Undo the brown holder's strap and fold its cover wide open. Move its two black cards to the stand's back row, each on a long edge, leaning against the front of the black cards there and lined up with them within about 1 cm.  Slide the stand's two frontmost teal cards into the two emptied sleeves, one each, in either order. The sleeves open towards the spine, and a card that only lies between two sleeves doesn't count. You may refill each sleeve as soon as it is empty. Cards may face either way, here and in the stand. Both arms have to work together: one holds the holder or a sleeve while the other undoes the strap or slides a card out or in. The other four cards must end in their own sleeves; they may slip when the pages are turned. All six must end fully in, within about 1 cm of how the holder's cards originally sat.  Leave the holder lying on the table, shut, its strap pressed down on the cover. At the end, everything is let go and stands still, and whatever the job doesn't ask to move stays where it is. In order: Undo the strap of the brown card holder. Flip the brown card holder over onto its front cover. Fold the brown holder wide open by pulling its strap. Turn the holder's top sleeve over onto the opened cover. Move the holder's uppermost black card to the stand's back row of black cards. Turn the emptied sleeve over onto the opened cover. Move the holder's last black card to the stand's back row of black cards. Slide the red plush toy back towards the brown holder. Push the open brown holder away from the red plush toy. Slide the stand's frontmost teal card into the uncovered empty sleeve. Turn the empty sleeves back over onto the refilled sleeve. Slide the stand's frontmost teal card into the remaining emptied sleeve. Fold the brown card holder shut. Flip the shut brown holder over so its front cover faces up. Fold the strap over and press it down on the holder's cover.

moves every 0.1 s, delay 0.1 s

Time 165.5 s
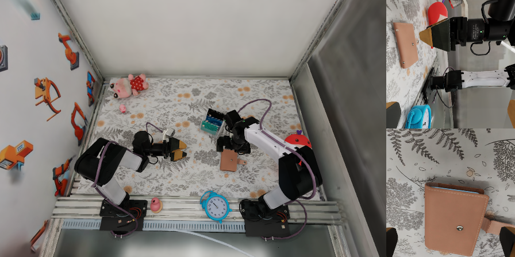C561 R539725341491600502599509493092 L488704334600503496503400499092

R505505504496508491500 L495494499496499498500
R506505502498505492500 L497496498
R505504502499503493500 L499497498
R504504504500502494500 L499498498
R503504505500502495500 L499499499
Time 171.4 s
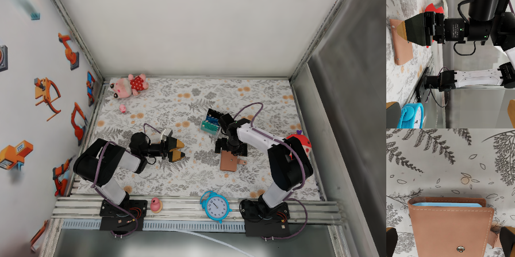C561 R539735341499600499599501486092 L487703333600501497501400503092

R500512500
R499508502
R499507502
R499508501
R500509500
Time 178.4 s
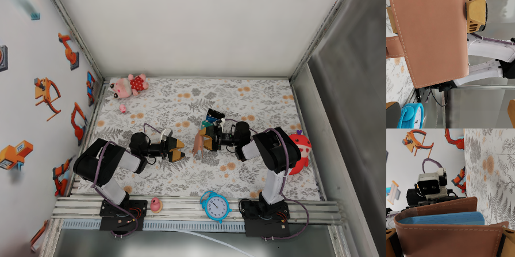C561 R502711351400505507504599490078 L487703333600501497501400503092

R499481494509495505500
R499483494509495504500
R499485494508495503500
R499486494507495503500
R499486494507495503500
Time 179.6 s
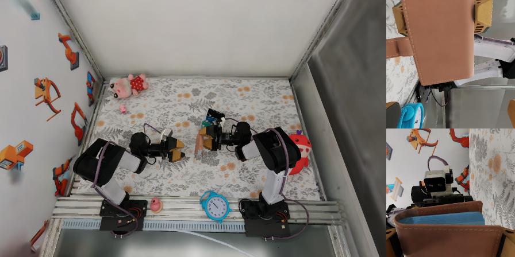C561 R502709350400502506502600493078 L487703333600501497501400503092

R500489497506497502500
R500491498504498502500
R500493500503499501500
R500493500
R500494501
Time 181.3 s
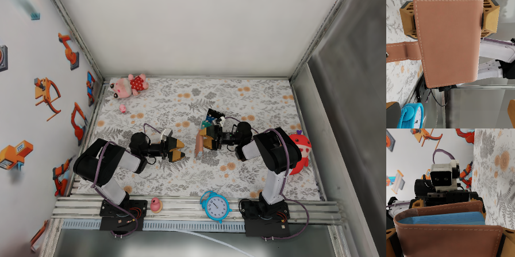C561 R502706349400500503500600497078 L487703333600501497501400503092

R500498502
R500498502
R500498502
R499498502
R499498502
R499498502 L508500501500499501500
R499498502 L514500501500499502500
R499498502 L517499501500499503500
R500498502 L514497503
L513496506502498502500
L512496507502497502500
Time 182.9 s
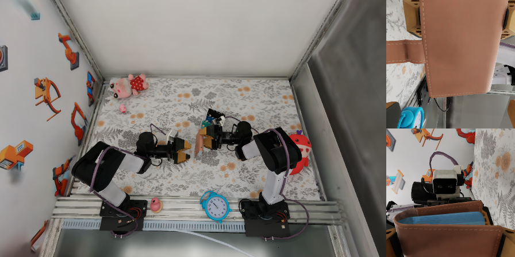C561 R501706349400500503500600497078 L494705332600507498508401507092

L508493506504499500500
L506493505504499499500
L506492504504499499500
L505492504504500499500
L505492504504500499500
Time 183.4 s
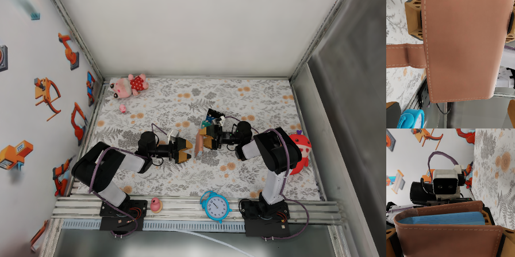C561 R501706349400500503500600497078 L495705333600509499509401507092

L505492503504500499500
L505491504504500498500
L505490504504500498500
L505490504504500498500
L505491504504500498500
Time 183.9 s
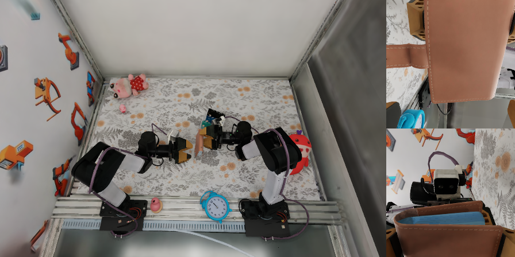C561 R501706349400500503500600497078 L495705333600509499509401507092

L505491504504500498500
L505491504504500498500
L505490504504500498500
L505490504504500498500
L505491503504500498500
L504492503504500498500
L504492503504500498500
L503492503504500498500
L503492503504500498500
L503492503504500498500
L504492503504500498500
L504492503504500498500
L503493503503500499500
L503494502503500499500
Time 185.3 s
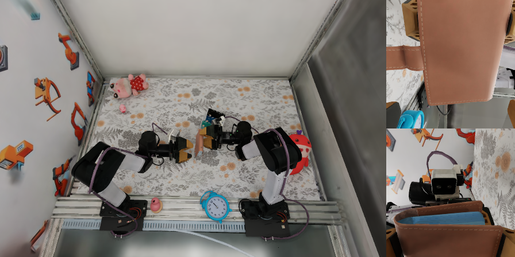C561 R501706349400500503500600497078 L495704333600509499509401507092

L503494502503500499500
L502494502503500499500
L502494502503500499500
L502494502503500499500
L502494502503500499500
L502494502503500499500
L502495501
L502498500
hold
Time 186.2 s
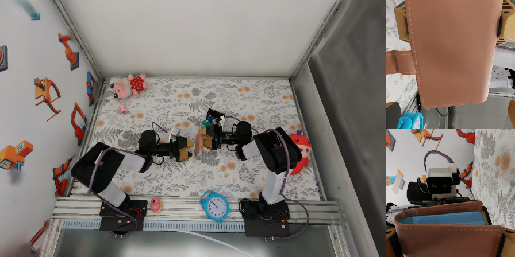C561 R501706349400500503500600497078 L496703334600508499508400504092

hold
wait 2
L508501500
L515501501
L520502501
L518505503
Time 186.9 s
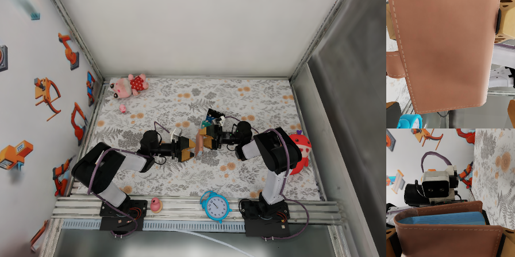C561 R501706349400500503500600497078 L500701333600507498507400502092

L514508504498498501500
L508507505497498500500
L507506505497498500500
L508505504497498500500
L509505503
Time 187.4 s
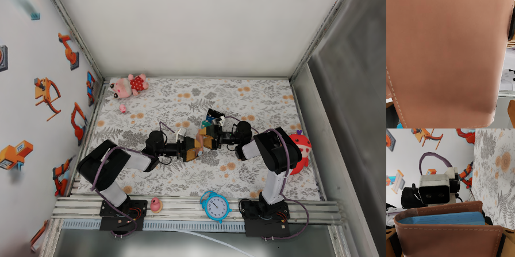C561 R501706349400500503500600497078 L504702333600508499508400501092

L510505503
L509506504497499500500
L507506503497499500500
L504505503497499500500
L501505502497499500500
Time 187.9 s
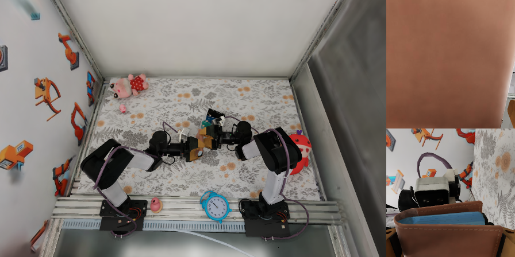C561 R501706349400500503500600497078 L507702333600507499507400501092

L501505502497499500500
L501505502497499500500
L501505502497500500500
L500505502497500500500
L500506501497500500500
L500506501496500500500
L500506501496500500500
L500506501496500500500
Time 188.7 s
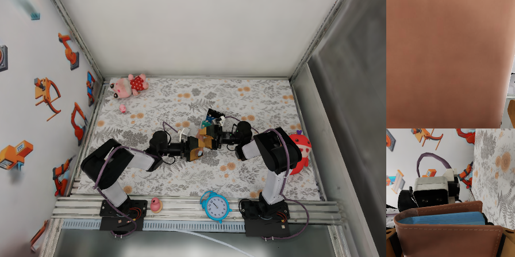C561 R501706349400500503500600497078 L507702333600507499507400501092

L500507501497500500500
L500507502497500501500
L500507502497500501500
L500506501497500501500
L500507501496500501495
L500507501496500501495
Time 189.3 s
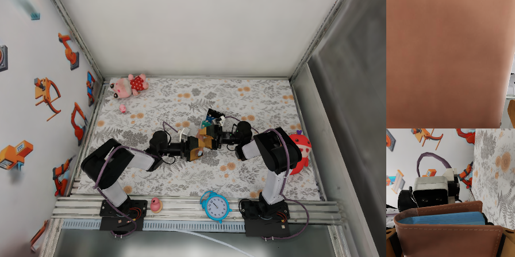C561 R501706349400500503500600497078 L507702333600507499507400501091

L500507501496500501492
L500507501496500501492
L500507501497500501492
L500505501497500500492
L500504501498500500492
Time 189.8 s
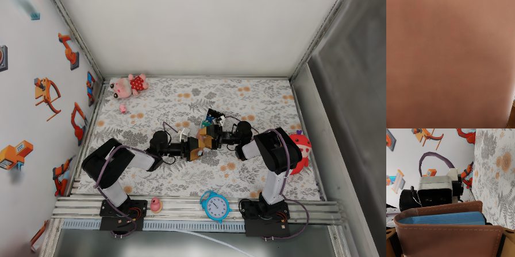C561 R501706349400500503500600498078 L507703334600508499508400502077

L500503501498500500492
L500503501498500500495
L500503501498500500495
L500503501498500500506
L500503501
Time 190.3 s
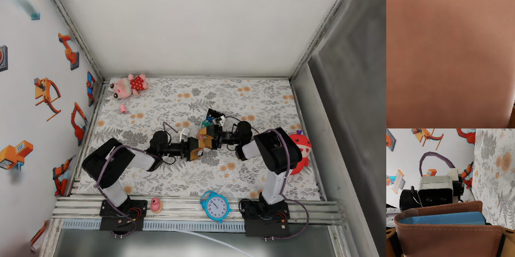C561 R501706349400500503500600498078 L507703334600508499508400502077

L500503501
L500502500
L500502500
L499502500
L499502500
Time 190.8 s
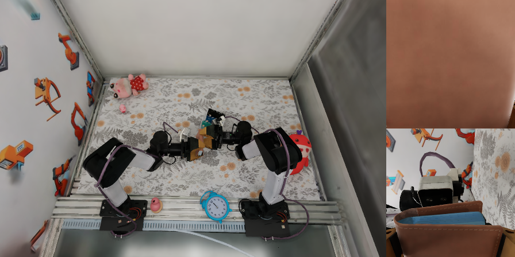C561 R502706349400501503500600497078 L507703334600507499507400503077

L500502499
L500502499
L500502499
L499502500
L500502499
L500502499
R499500499500500500516 L500502499
R500500499500500500516 L499502500
R500501499500500500511
R499502499
R500502499
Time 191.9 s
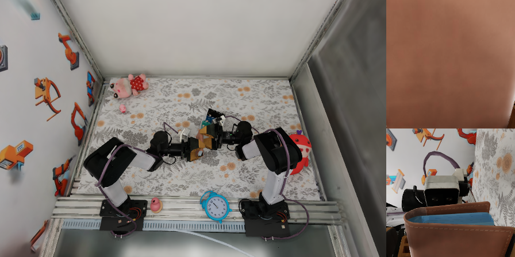C561 R502705349400500503500600499092 L508704334600508499508400504077

R500502499
R514503499498500497500
R528503499498500494500
R527503498498499494500
R531505496497499492500
R529509494496498491500 L499503498
R529510493495498490500 L499504497
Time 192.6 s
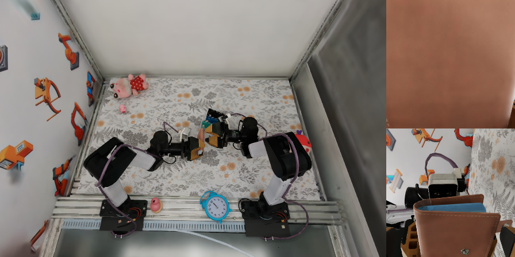C561 R511703351400505505505600503093 L508703334600507499507400503077

R521512492493498492500 L499502498
R517515489491497493500 L499501498
R516516487490497493500 L499500498
R516512489491497494500 L499500498
R515506488493497495500
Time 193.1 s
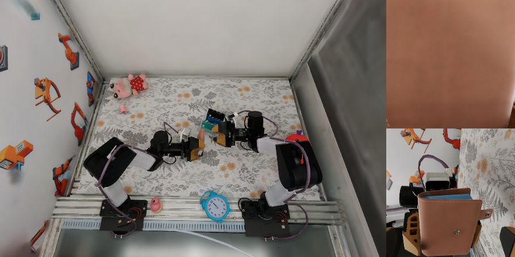C561 R517705352401515506515599503093 L508704334600508499508400504077

R513505486492497496500
R513505485492497497500
R513503486492498497500
R512502487492498498500
R508502487492498499500
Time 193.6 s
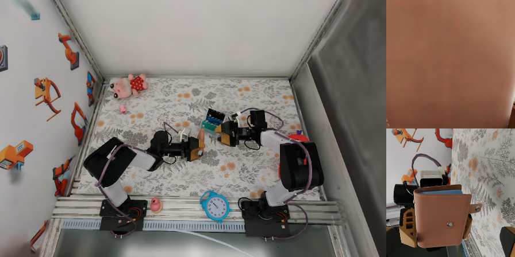C561 R521705352402520504520598504093 L508704334600508499508400504077

R505503487492499499500
R504503488491499500500
R504502489491500500500
R503502490492500500500 L500498500
R503501491492500501500 L500498500
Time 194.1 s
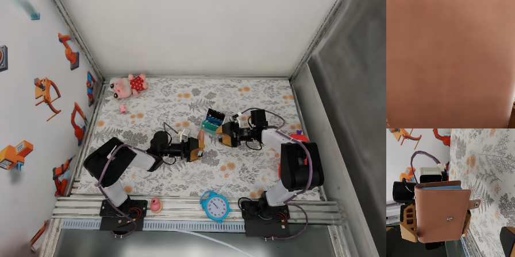C561 R522706350402521503521598504093 L507704334600508499508400505077

R503501491492500501500 L500498500
R503501491492500501500 L500498500
R503501491492500501500 L500498500
R503501491492500501500 L500498500
R503501492492500501500 L500498500
R502501492493500501500 L500498500
R501500493495499501500 L500498500
R501500493496499501500
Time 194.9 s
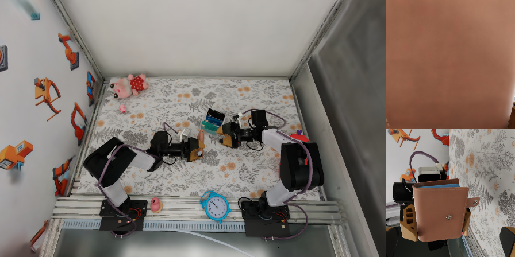C561 R522706350402521503521598500093 L507704334600508499508400505077

R501499494497499501500 L500498500
R500499495
R500498496
R500498496
R500498496
R500498496
R500498496
R500498496
R500498496
R500498496
